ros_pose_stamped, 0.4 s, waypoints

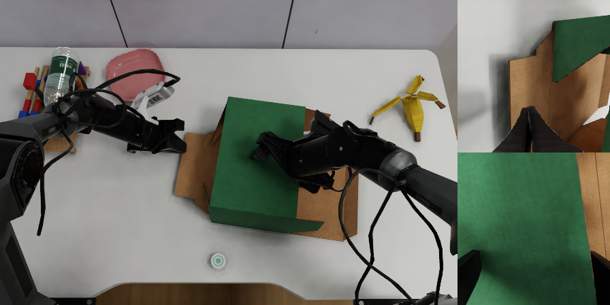R 283 -99 111, 19 41 -89, -38 -81 -45, 92. L 354 95 46, 0 -69 -72, 0 -72 69, 0. Camera -5 2 856, 39 -1 -92, 0 -100 1
right_pose: {position: {x: 0.2829, y: -0.0988, z: 0.1105}, orientation: {x: -0.950, y: 0.212, z: -0.052, w: 0.225}}
right_gripper: {position: 0.0923}
left_pose: {position: {x: 0.3537, y: 0.0952, z: 0.0457}, orientation: {x: 0.928, y: 0.001, z: 0.002, w: 0.373}}
left_gripper: {position: 0.0000}

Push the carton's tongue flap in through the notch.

right_pose: {position: {x: 0.2631, y: -0.1068, z: 0.0897}, orientation: {x: -0.960, y: 0.201, z: -0.017, w: 0.195}}
right_gripper: {position: 0.0921}
left_pose: {position: {x: 0.3382, y: 0.1167, z: 0.0394}, orientation: {x: 0.940, y: -0.042, z: -0.016, w: 0.337}}
